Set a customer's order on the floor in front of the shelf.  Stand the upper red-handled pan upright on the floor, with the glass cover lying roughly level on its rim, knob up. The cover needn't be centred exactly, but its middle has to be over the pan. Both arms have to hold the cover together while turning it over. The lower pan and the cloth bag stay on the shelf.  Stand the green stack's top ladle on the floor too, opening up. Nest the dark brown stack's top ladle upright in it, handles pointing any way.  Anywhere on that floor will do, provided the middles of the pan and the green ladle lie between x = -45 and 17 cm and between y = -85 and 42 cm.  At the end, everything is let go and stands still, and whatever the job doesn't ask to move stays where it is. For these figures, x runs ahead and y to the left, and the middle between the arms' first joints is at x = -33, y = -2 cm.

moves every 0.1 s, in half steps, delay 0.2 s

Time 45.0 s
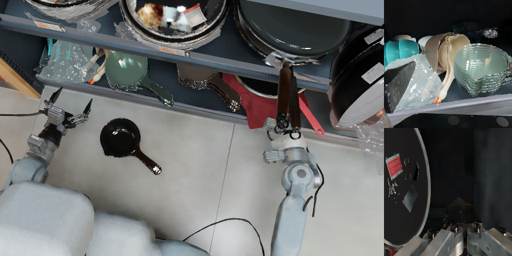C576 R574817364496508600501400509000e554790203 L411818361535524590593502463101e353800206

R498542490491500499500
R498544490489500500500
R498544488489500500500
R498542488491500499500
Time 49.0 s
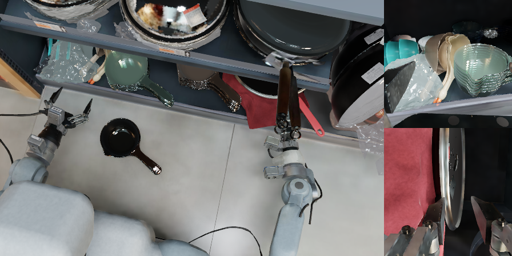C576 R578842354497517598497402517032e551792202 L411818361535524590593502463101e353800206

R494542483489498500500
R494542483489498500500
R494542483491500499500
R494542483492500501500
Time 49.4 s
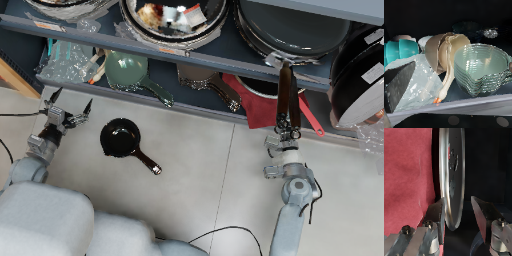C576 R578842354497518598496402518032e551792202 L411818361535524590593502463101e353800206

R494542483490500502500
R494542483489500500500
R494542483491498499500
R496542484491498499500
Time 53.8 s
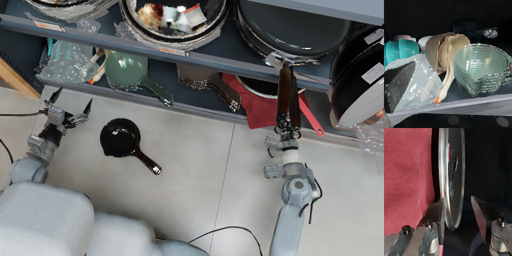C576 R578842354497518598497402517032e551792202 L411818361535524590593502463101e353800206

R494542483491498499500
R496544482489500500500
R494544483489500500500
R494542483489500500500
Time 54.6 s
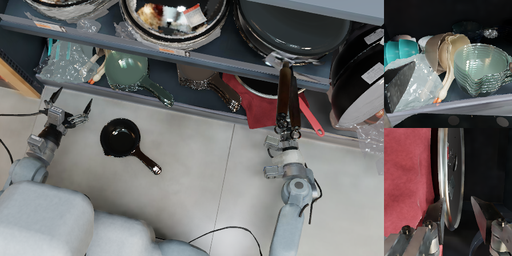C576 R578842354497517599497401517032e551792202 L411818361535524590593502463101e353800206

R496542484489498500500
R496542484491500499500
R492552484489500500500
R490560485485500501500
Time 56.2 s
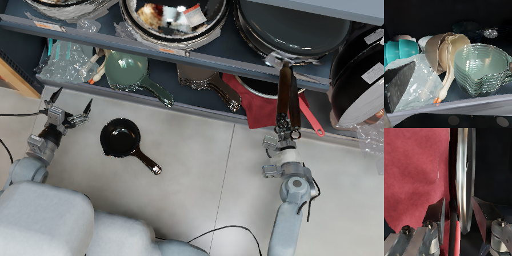C576 R577848355497522598497402522032e551793204 L411818361535524590593502463101e353800206

R494542483491500499500
R496544482489500500500
R493544481489500500500
R493542481489498500500
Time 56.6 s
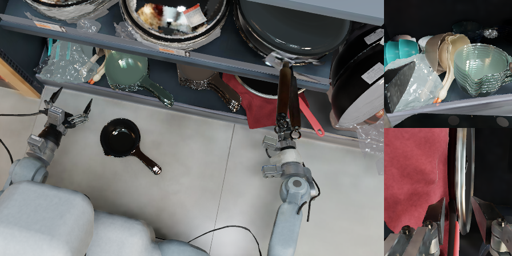C576 R577848355497522598497402522032e551793204 L411818361535524590593502463101e353800206

R493542481489498500500
R494542483489500500500
R494544483492500501500
R493542481492500501500
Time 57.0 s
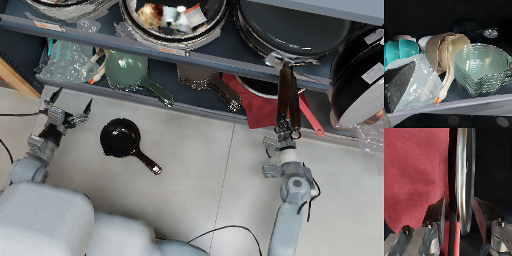C576 R577848355497522598497402522032e551793204 L411818361535524590593502463101e353800206

R493544481489498500500
R500500500500500500500
R500500500
R498516494
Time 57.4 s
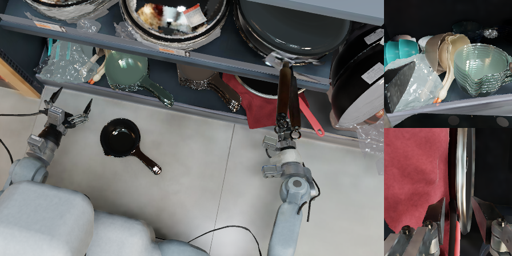C576 R577847355497520598497402520032e551793204 L411818361535524590593502463101e353800206

R493542486489500500500
R494542483489500500500
R492542484491498499500
R494542483491498499500
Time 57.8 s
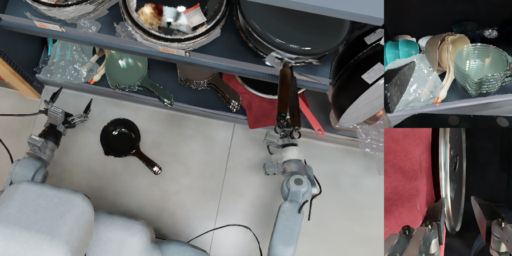C576 R578843357497517598497402517032e551793204 L411818361535524590593502463101e353800206

R496544482490500502500
R494544483490500502500
R494544483489500500500
R494544483489498500500
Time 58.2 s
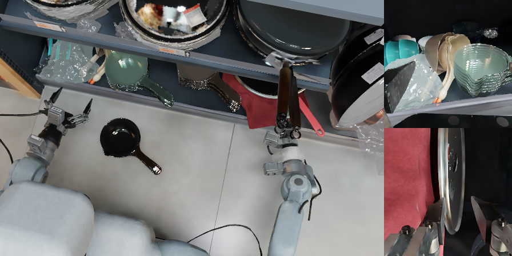C576 R578843357497517598497402517032e551793204 L411818361535524590593502463101e353800206

R494542483489498500500
R494542483491500499500
R494542485491500499500
R492542484489500500500
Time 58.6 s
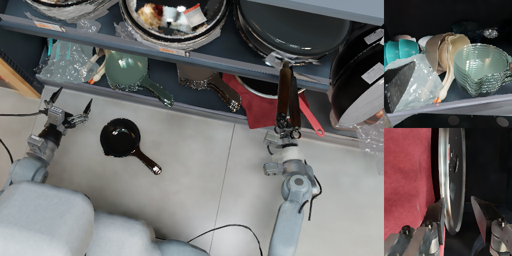C576 R578843357497517598497402517032e551793204 L411818361535524590593502463101e353800206

R494542483489500500500
R494542483491498499500
R496542484491498499500
R496544484490500502500
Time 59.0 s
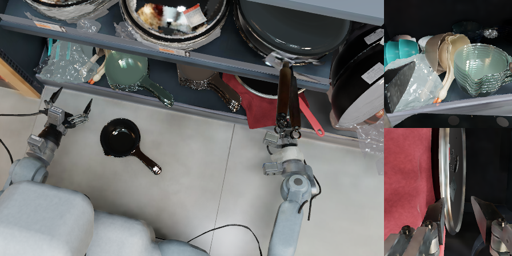C576 R578843357497517598497402517032e551793204 L411818361535524590593502463101e353800206

R494542483490500502500
R492544484489500500500
R492542484489500500500
R494542483491498499500
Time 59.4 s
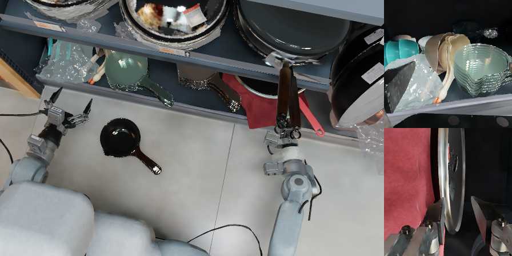C576 R578843357497517598497402517032e551793204 L411818361535524590593502463101e353800206

R494542483491498499500
R496544482489500500500
R494544483489500500500
R494542483489500500500
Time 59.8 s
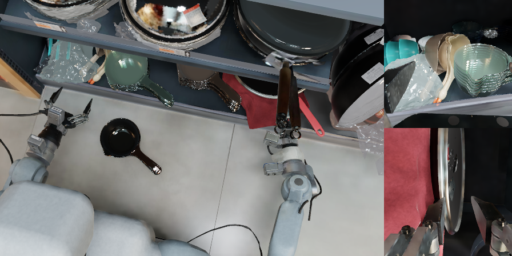C576 R578843357497517598497402517032e551793204 L411818361535524590593502463101e353800206

R494542483491500499500
R494542483491500499500
R496544482490500502500
R496544482490498502500
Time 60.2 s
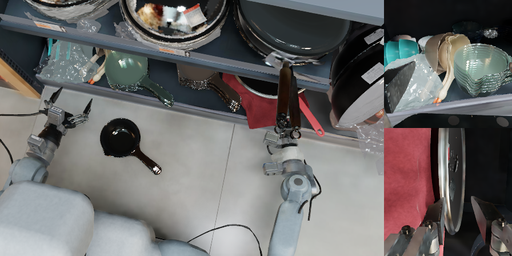C576 R578843357497517598497402517032e551793204 L411818361535524590593502463101e353800206

R494544483489498500500
R496542484491500499500
R494542485491500499500
R494542485489500500500
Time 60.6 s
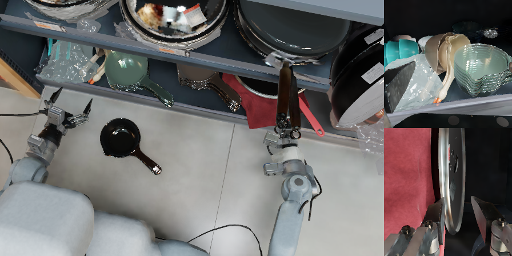C576 R578843357497517598497402517032e551793204 L411818361535524590593502463101e353800206

R494542485489500500500
R494540485491500499500
R494542483491500499500
R494542483491498499500
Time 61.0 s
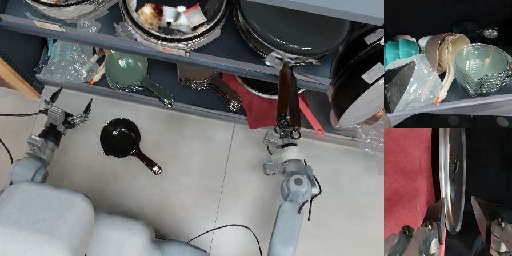C576 R578843357497518598497402517032e551793204 L411818361535524590593502463101e353800206

R494542483490498502500
R494544483490500502500
R494544485489500500500
R494544485489500500500
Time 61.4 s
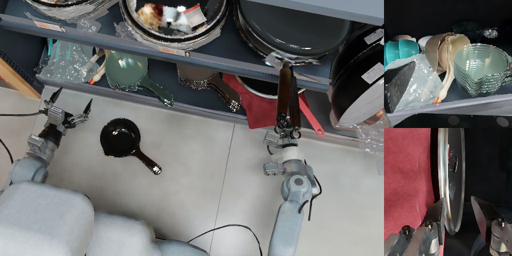C576 R578843357497517598497402517032e551793204 L411818361535524590593502463101e353800206

R494542483491498499500
R494540483491498499500
R494542483489500500500
R494544485489500500500
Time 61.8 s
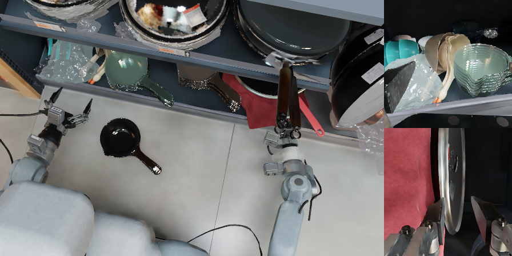C576 R578843357497517598497401517032e551793204 L411818361535524590593502463101e353800206

R494542485491500499500
R494542485491500499500
R494544483489500500500
R494544483489500500500
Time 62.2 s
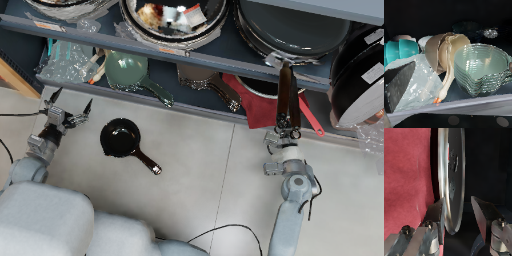C576 R578843357497517598497402517032e551793204 L411818361535524590593502463101e353800206

R494542483490498502500
R494542483492498501500
R496542484491500499500
R494544483489500500500
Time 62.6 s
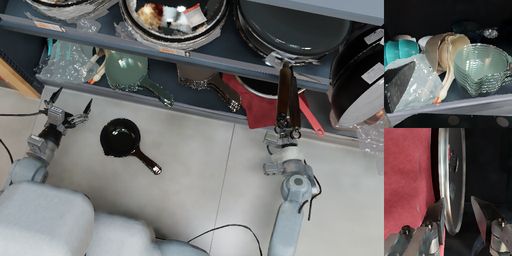C576 R578843357497517598497401517032e551793204 L411818361535524590593502463101e353800206

R492544484489500500500
R492544484489500500500
R494544483489500500500
R494544483491498499500
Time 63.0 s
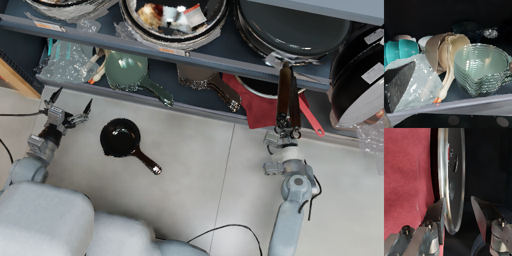C576 R578843357497517598497402517032e551793204 L411818361535524590593502463101e353800206

R494542483491498499500
R494544483490500502500
R494544483490500502500
R492544484489500500500
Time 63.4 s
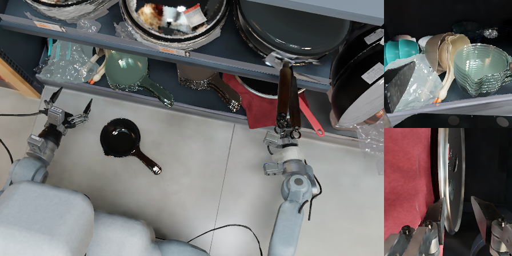C576 R578843357497517598497402517032e551793204 L411818361535524590593502463101e353800206

R494544483489500500500
R494542483489498500500
R494542483491498499500
R494542483491500499500
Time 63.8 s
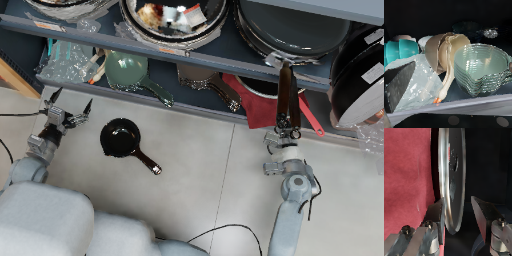C576 R578843357497517598497402517032e551793204 L411818361535524590593502463101e353800206

R494544483490500502500
R494544483490500502500
R494544483489498500500
R494542483489500500500
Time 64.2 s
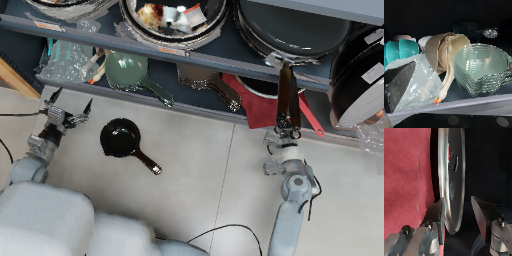C576 R578843357497517598497402517032e551793204 L411818361535524590593502463101e353800206

R496542484491500499500
R494542485491500499500
R494544483489500500500
R494544483489498500500
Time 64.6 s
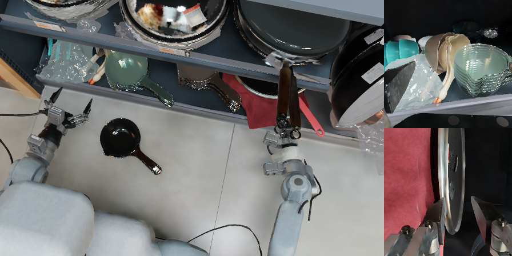C576 R578843357497517598497402517032e551793204 L411818361535524590593502463101e353800206

R494542483492498501500
R496542484491500499500
R494546483489500500500
R492544484489500500500
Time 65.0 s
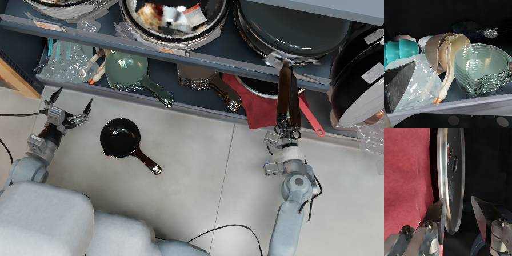C576 R578843357497517599497401517032e551793204 L411818361535524590593502463101e353800206

R490544485489498500500
R492544484490498502500
R492544484490500502500
R494544483489500500500
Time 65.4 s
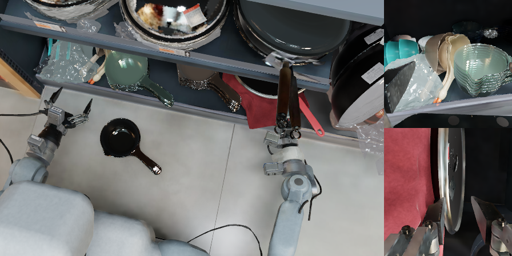C576 R578843357497517598497402517032e551793204 L411818361535524590593502463101e353800206

R494544483489500500500
R494542483491498499500
R494542483491498499500
R494544483489500500500
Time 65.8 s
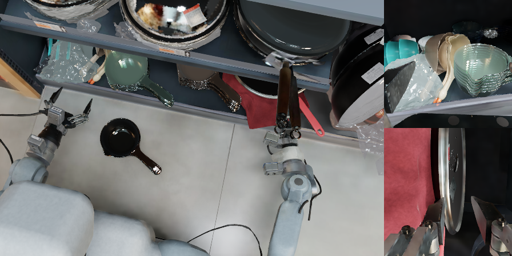C576 R578843357497517598497402517032e551793204 L411818361535524590593502463101e353800206

R494544483489500500500
R494542483489500500500
R494542483491500499500
R494542483491500499500
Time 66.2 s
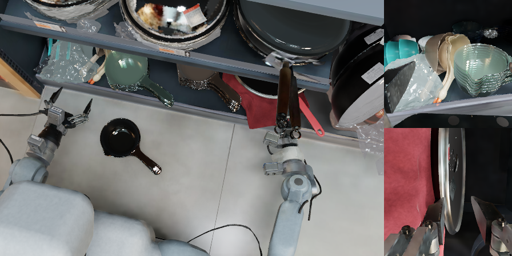C576 R578843357497518598497402517032e551793204 L411818361535524590593502463101e353800206

R494542483490498502500
R494544483490498502500
R496544484489500500500
R496544484491500499500
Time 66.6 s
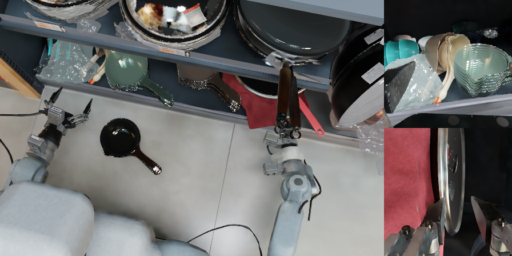C576 R578843357496517598497402517032e551793204 L411818361535524590593502463101e353800206

R494542483491500499500
R494544483489500500500
R494544483489500500500
R494542483489500500500
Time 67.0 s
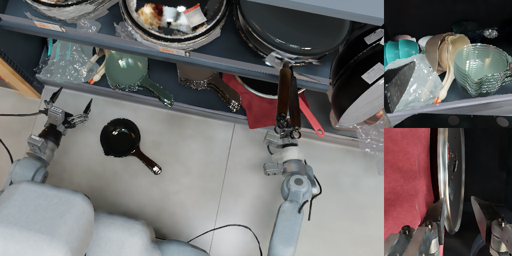C576 R578843357497517598497402517032e551794204 L411818361535524590593502463101e353800206

R494542483491498499500
R494542483491498499500
R496544484489500500500
R494544483490500502500
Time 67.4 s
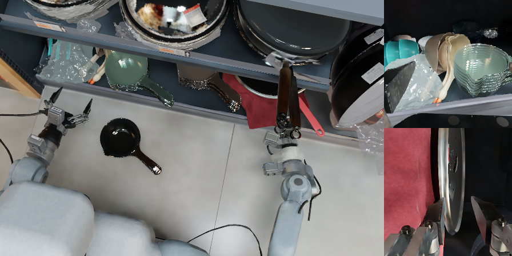C576 R578843357497517598496402517032e551793204 L411818361535524590593502463101e353800206

R494542483490500502500
R492542484491498499500
R492542484491498499500
R494542483489500500500
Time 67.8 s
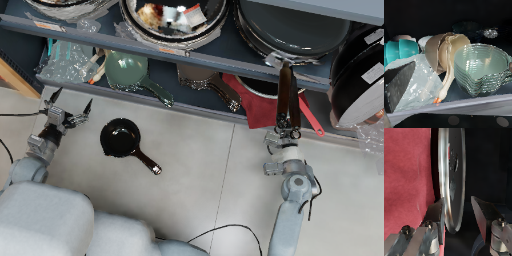C576 R578843357497517598497402517032e551793204 L411818361535524590593502463101e353800206

R494544483489500500500
R494542483489500500500
R494542485491500499500
R494542485492498501500
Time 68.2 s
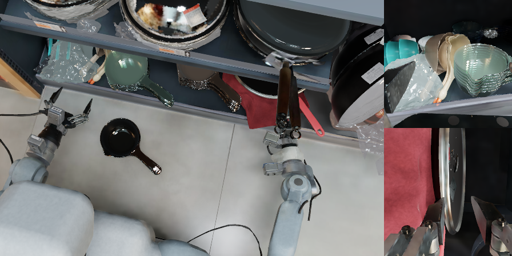C576 R578843357497518598497402518032e551794204 L411818361535524590593502463101e353800206

R494542485490498502539
R496544482489500500539
R494544483489500500529
R492542484491500499510
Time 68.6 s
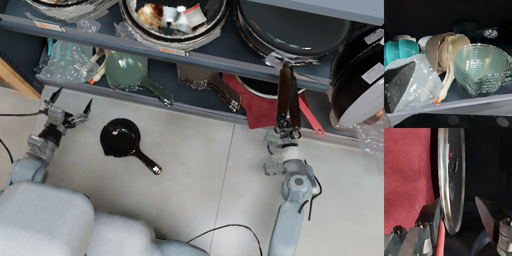C576 R578843357497517598497402517060e551794205 L411818361535524590593502463101e353800206

R492542484491500499500
R492542484489498500500
R494542483489498500500
R494542483489500500500
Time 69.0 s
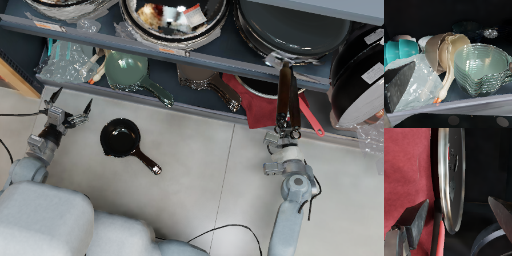C576 R578843357497517598497402517070e551794204 L411818361535524590593502463101e353800206

R494542483492500501500
R494542483492500501500
R494544483489500500500
R494544483489498500500
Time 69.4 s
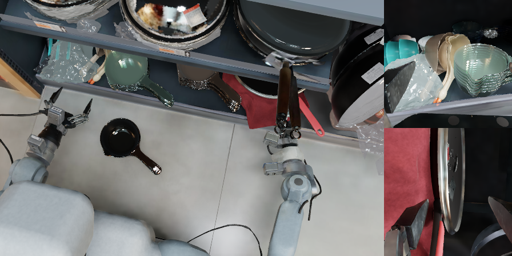C576 R578843357497517598497401517070e551793204 L411818361535524590593502463101e353800206

R494542483491498499500
R496542484491500499500
R494544485489500500500
R494544483490500502500
